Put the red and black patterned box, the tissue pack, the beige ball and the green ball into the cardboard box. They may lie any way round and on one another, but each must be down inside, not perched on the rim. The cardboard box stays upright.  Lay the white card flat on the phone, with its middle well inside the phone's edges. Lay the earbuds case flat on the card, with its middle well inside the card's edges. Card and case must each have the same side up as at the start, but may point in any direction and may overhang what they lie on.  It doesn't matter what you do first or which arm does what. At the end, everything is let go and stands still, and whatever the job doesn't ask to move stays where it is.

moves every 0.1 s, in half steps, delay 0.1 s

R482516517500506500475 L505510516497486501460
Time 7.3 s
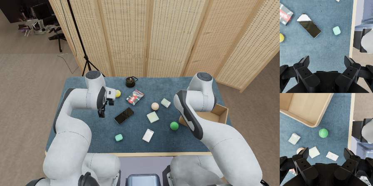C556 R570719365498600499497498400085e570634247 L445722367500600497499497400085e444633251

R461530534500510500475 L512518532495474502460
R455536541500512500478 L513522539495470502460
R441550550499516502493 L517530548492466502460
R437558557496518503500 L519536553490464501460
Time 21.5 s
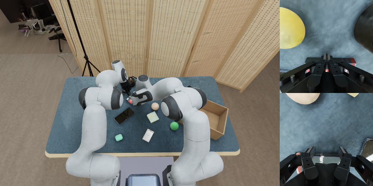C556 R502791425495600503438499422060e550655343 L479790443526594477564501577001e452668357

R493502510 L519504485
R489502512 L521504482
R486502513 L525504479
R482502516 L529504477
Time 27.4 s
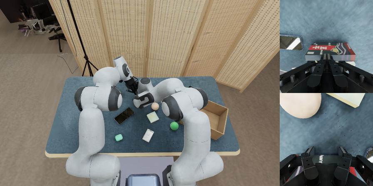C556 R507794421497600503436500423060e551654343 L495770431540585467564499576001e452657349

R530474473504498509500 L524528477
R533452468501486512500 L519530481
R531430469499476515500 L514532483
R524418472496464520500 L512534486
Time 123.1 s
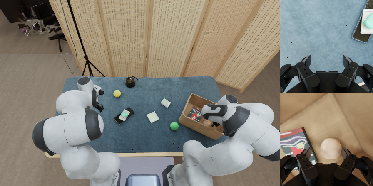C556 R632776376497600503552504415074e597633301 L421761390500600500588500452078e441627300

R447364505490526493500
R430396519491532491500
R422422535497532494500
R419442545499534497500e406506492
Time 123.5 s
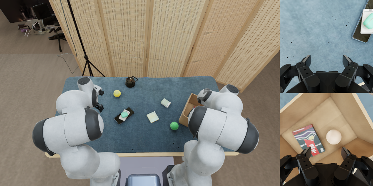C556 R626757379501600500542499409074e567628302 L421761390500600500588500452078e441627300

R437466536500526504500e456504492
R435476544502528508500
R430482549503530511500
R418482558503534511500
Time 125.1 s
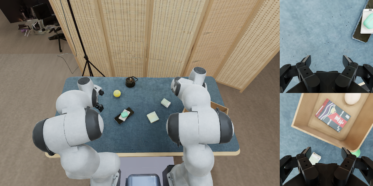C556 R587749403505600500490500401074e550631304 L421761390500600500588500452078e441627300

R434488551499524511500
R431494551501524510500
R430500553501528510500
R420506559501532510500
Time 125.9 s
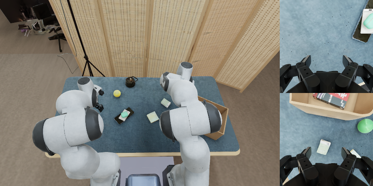C556 R569752416501600500465500406074e544635312 L421761390500600500588500452078e441627300

R453542545499526502500
R461554543499526502500
R467558539501526503500
R468560537502528505500
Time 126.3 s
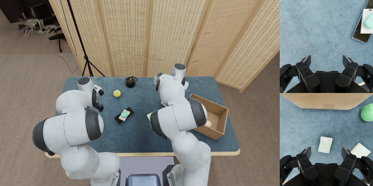C556 R563761419503600498453500412074e536642318 L421761390500600500588500452078e441627300

R471554537503524504500
R474534536504518505500
R476526535506514506500
R477522533506514506500
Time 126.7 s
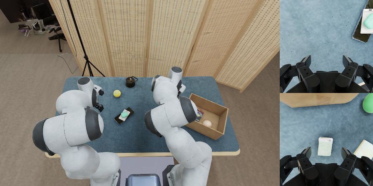C556 R561770420503600496444499417074e530648323 L421761390500600500588500452078e441627300

R478520532508514507500e482526517
R480518532508512507500
R480516532508510507500
R478514532506510506500
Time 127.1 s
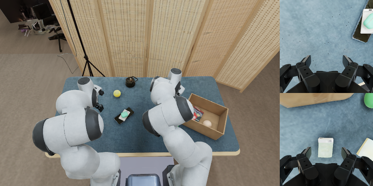C556 R561774420503600496439499421074e528650325 L421761390500600500588500452078e441627300

R478514532506510506500
R478514532506510506500
R478508532508508507500
R478502532508506507500
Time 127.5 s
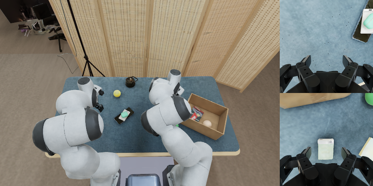C556 R561777420504600496437499423074e527652326 L421761390500600500588500452078e441627300

R478498532507504508500
R477494531507502508500
R477494531507502508500
R477494531507502508500
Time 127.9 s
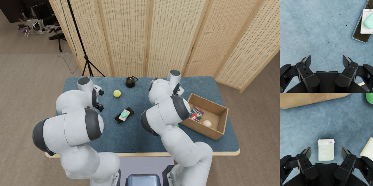C556 R562778420504600496436500423074e526653327 L421761390500600500588500452078e441627300

R479494525506502506500
R488496518
R495500509
hold
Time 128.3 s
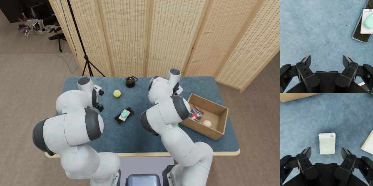C556 R559777424501600499435500424074e527653327 L421761390500600500588500452078e441627300

hold
hold
hold
hold
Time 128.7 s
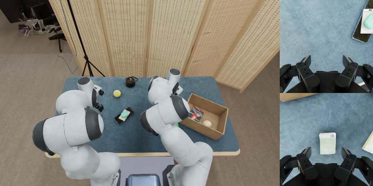C556 R559777424501600499434500424074e526654328 L421761390500600500588500452078e441627300

hold
R498522495
R498540492
R501554489
R506552489
R507546490
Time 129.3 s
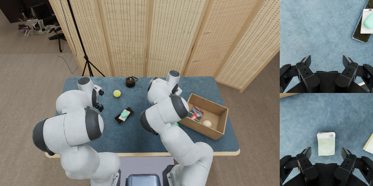C556 R558782424500600499434499425074e526656329 L421761390500600500588500452078e441627300

R507536495
R504528497
R502522501
R501518503
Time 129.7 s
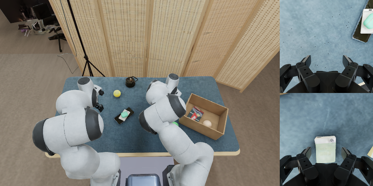C556 R559788422501600499434500425074e525659331 L421761390500600500588500452078e441627300

R500518504
R500518504
R500516504
R500510504
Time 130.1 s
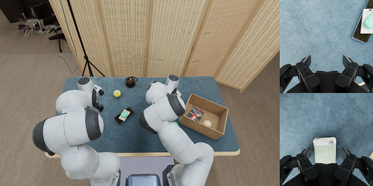C556 R559791422501600499434499425074e524660332 L421761390500600500588500452078e441627300

R500506504
R499500506
R499498506
R499498506
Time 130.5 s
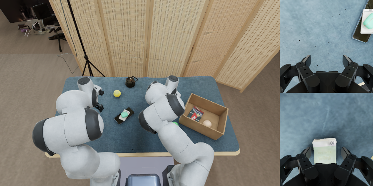C556 R559792422501600499434500425074e524661333 L421761390500600500588500452078e441627300

R500498504
R500500504
hold
hold
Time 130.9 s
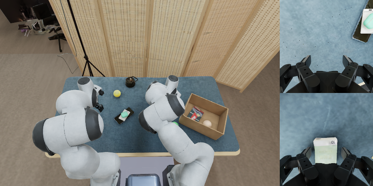C556 R559792422501600499435500424074e524661333 L421761390500600500588500452078e441627300

hold
hold
hold
R500500500500500500460
R500500500500500500460
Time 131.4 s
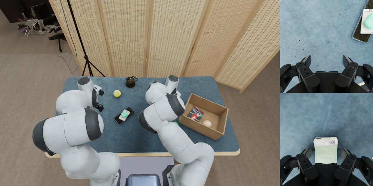C556 R559792423501600499435500424072e524661333 L421761390500600500588500452078e441627300

R500500500500500500460
R500500500500500500460
R501500498500500500460
R501500498500500500460
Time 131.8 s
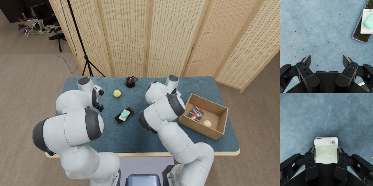C556 R559792423501600499435500424047e524661333 L421761390500600500588500452078e441627300

R501500498500500500460
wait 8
R501474498
R501448498
R505406496
R504368488
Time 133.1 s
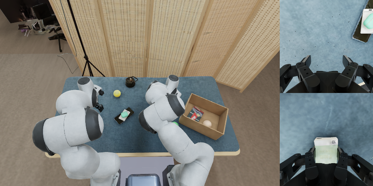C556 R560790424502600501435501424047e524660332 L421761390500600500588500452078e441627300

R510344469495500504490
R517334452493502505490
R537346431492504507490e555396407
R554360418492506507490e562402406
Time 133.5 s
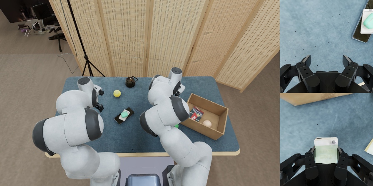C556 R564770425504600503437504422047e526652324 L421761390500600500588500452078e441627300

R562396411492506507490
R562426411492504507490
R558450413490504506490
R536472429490500506490
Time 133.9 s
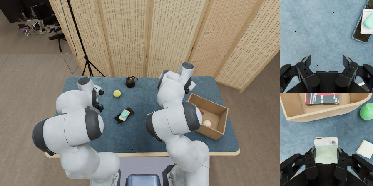C556 R575752418503600503435504424047e532642314 L421761390500600500588500452078e441627300

R540480431490500506490
R547484430491498504490
R562484424491498504490
R547488434491498504490
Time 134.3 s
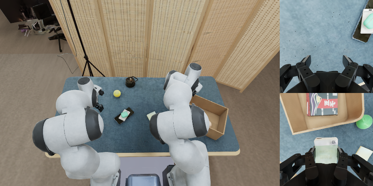C556 R583748411503600503434504425047e535638309 L421761390500600500588500452078e441627300

R550498434490498506490
R553506431490498506490
R563512425490498506490
R546512436490498506490
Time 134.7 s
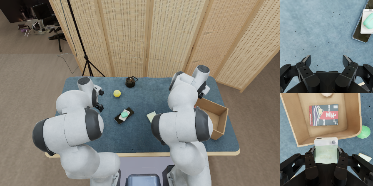C556 R593746405503600503434504425047e537636307 L421761390500600500588500452078e441627300

R543532441492498507490
R539550444493498505490
R546566445494498503490
R540586451494498503490
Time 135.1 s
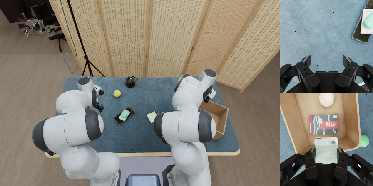C556 R601749398503600502434503425047e539635307 L421761390500600500588500452078e441627300

R527600462494498506490
R513606473494496506490
R501578482495496509490
R494574490498496508490e563496534
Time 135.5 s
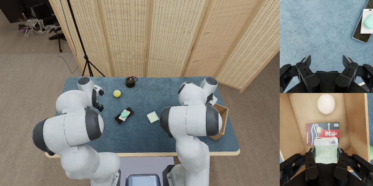C556 R607762393504600500434503425047e546635313 L421761390500600500588500452078e441627300

R491568495499498506490
R490570497499498506490
R488564496501498507490
R493544496
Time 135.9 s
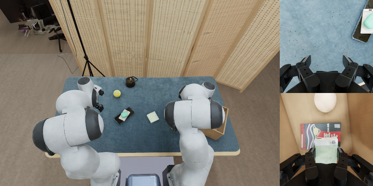C556 R606773393502600499435501424047e551637320 L421761390500600500588500452078e441627300

R500536496
R500532496
R501532498
R501532498
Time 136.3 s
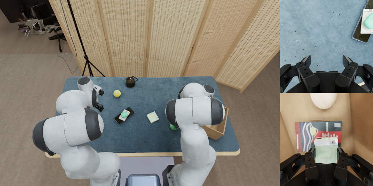C556 R606778392500600501435500424047e552638324 L421761390500600500588500452078e441627300

R503528499
R502526501
R503524504
R503522504
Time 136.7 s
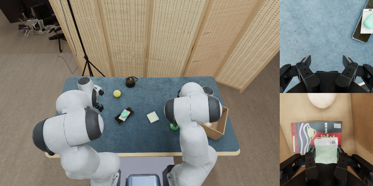C556 R606782392500600500435500424047e552640327 L421761390500600500588500452078e441627300

R503518504
R503512504
R502506505
R500504504
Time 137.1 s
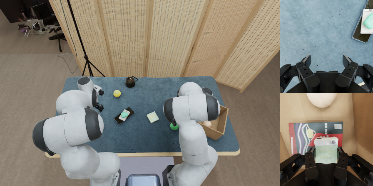C556 R606785391501600500435500424047e551642328 L421761390500600500588500452078e441627300

R500502504
R500502504
hold
hold
